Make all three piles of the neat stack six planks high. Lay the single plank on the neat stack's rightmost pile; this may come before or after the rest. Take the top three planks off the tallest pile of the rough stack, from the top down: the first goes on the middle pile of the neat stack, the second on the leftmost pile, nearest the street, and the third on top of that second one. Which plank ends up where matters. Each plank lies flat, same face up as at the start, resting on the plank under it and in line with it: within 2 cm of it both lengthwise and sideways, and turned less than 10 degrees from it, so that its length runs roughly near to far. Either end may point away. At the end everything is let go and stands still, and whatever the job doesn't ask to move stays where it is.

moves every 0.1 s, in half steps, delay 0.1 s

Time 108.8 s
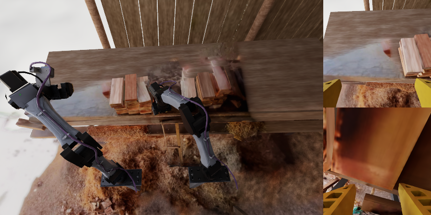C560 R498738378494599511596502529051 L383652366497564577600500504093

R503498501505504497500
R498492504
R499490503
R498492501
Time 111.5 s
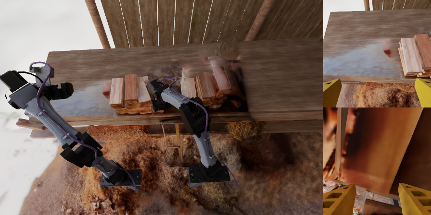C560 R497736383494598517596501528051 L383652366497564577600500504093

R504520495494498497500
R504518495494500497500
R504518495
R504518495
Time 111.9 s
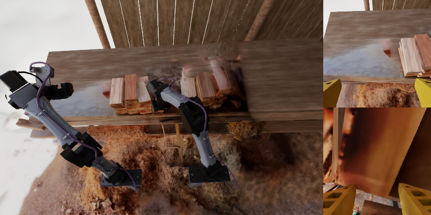C560 R497736383495599516596501529051 L383652366497564577600500504093

R504518495
R504518495
R507498492497500499529
R508476491497500499529
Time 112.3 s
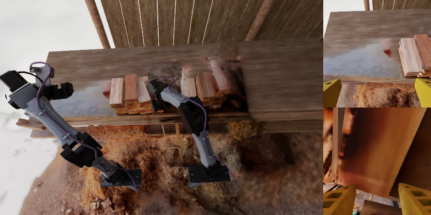C560 R497736383495599515596501528065 L383652366497564577600500504093

R505452488502492499515
R496428489507484500500
R488426495519464505500
R482424505529446511500
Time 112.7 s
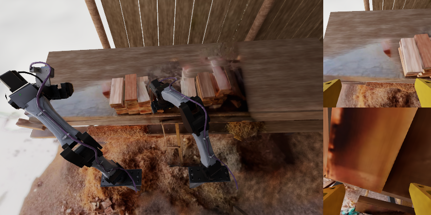C560 R500735382497599512594499534079 L383652366497564577600500504093

R478428510538432515500
R472438519545424518500
R464446525549420520500
R460448530550418522500
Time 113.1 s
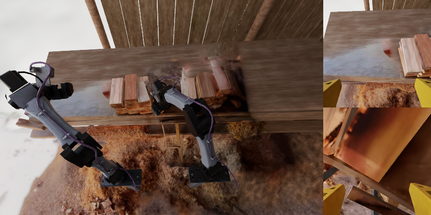C560 R500732380490598520578495563079 L383652366497564577600500504093

R456444537551418524500
R455440538553418527500
R453436534553416527500
R453436531553416527500
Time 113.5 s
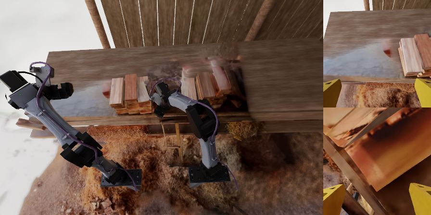C560 R499734382476593526549489586079 L383652366497564577600500504093

R452434530553416527500
R452436525553418527500
R453450522547430526500
R454466520542442524500
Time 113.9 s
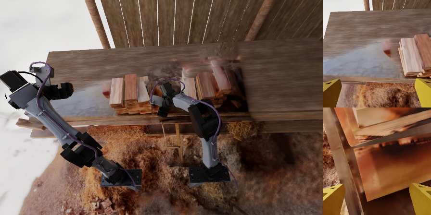C560 R496734385460587527517478596079 L383652366497564577600500504093

R459482517533460521500
R466502513524474518500
R472506507515484514500
R479502503510490513500
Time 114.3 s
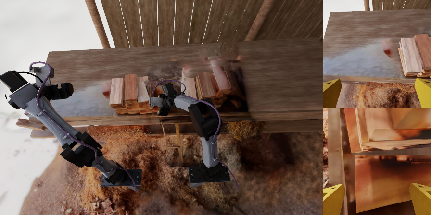C560 R493735387452583529503469595079 L383652366497564577600500504093

R480486505510494513500
R480478505510494513500
R482480501508496514500
R482482501507496512500
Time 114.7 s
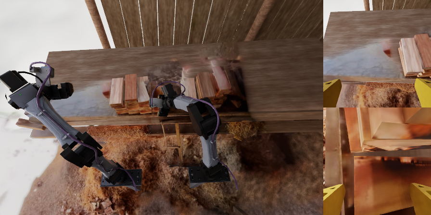C560 R493736387451582529502468595079 L383652366497564577600500504093

R485482502506496510500
R489480502505498509500
R492482502504498507500
R494484501
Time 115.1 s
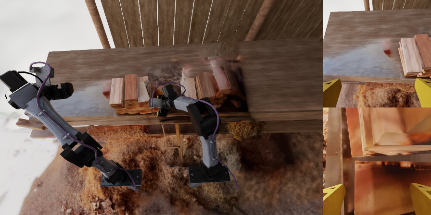C560 R491736387447580529502467594079 L383652366497564577600500504093

R498484504
R498484504
R499486503
R499486503
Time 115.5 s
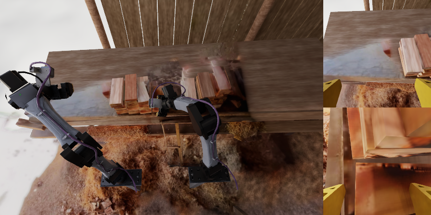C560 R491736387446579529502466594079 L383652366497564577600500504093

R499488503
R501494502
hold
hold
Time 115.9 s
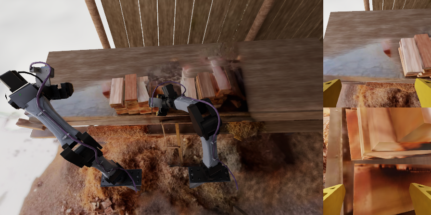C560 R491734387446578530502465594079 L383652366497564577600500504093

hold
R501504502
R501508506
R501512509
R501516513
R500516516
R499518519
R499518526
R501518530
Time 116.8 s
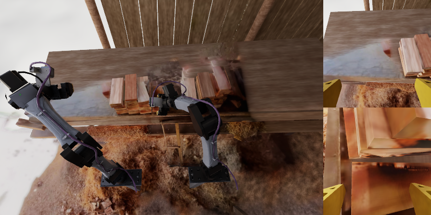C560 R491733389446578532503464593079 L383652366497564577600500504093

R505524529498494497500
R510532529495490496500
R512532525494490494500
R515534522494490494500
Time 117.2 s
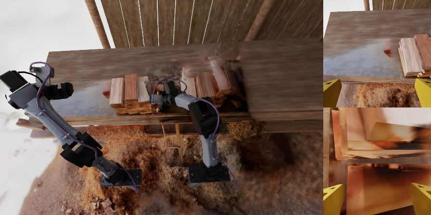C560 R492732394444577531502463593079 L383652366497564577600500504093

R512536509494492494500
R506536503494494494500
R504538502494496494500
R504538502494498494500
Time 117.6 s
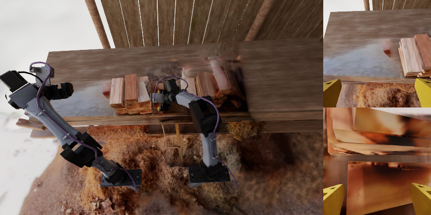C560 R493731395443577531499463593079 L383652366497564577600500504093

R504538502494498494500
R504538502493498495500
R504534500494498494500
R506520499495500496500
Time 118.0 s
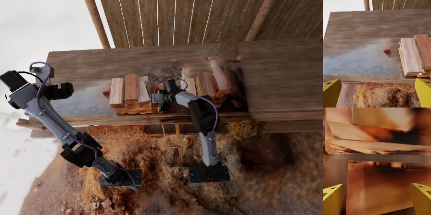C560 R493735395444578528498464593079 L383652366497564577600500504093

R503506498
hold
hold
hold
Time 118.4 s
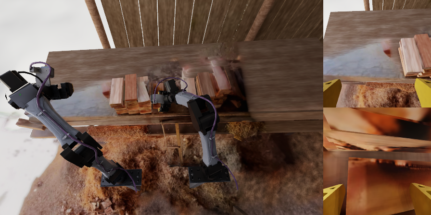C560 R493736395444578528498465594079 L383652366497564577600500504093

hold
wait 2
R503502505502498499500
R506502510
R514502520502492499500
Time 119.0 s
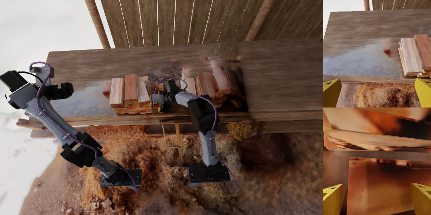C560 R493736395445579527497465594079 L383652366497564577600500504093

R521502525500490500500
R527500535500486500500
R529502534500484500500
R526502529498480501500
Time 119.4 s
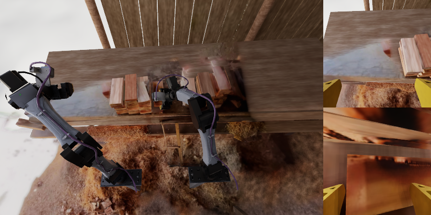C560 R497736402445579526493465593080 L383652366497564577600500504093

R522504522499478503500
R523504519498478504500
R522504518498480504500
R520506514497482502500
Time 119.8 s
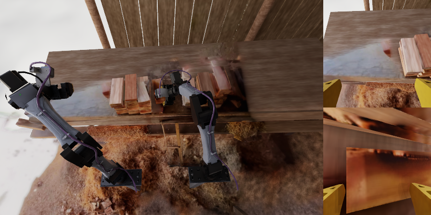C560 R500735407443579522485464592080 L383652366497564577600500504093

R515506510497482502500
R510506501497486502500
R507506496495488503500
R504506491496492505500
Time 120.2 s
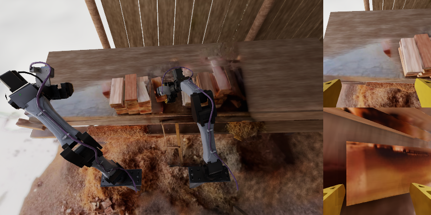C560 R503735410443580519480464591080 L383652366497564577600500504093

R501506490496494505500
R499506491496496505500
R499506491496496505500
R499506491496496505500
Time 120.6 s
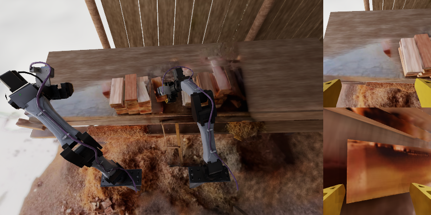C560 R503735410442580518478464591080 L383652366497564577600500504093

R499506491496498505500
R499506494
R498506492
R496506493
